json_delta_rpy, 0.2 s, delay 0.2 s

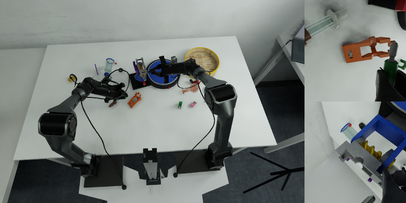R 453 -34 141, 33 80 -50, -68 -16 -71, 16. L 325 128 109, 17 -61 -77, 27 -73 63, 13. Camera -144 -4 924, 46 -1 -89, -6 -100 -1

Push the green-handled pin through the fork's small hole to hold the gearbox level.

{"right": {"grip": 0.00}, "left": {"position": {"x": 14.8, "y": -16.7, "z": -7.9}, "rotation": {"roll": -4.5, "pitch": -1.5, "yaw": -1.7}, "grip": 0.00}}
